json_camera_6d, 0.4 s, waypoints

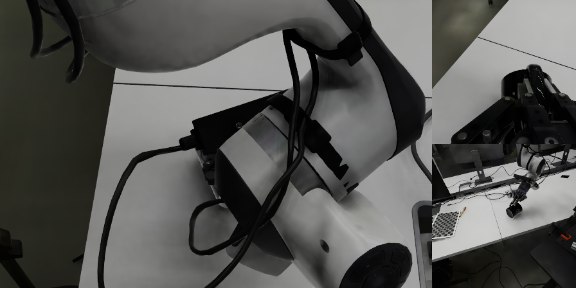R 23 -13 839, -30 -35 89, 93 -31 20, 15. Camera 806, 0 -54 -84
{"arm": {"position": [0.023, -0.013, 0.839], "rotation": [-0.206, -0.884, -0.420, 0.930, -0.310, 0.197], "gripper": 0.015}}

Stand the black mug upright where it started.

{"arm": {"position": [0.024, -0.006, 0.788], "rotation": [-0.221, -0.936, -0.273, 0.944, -0.276, 0.181], "gripper": 0.000}}
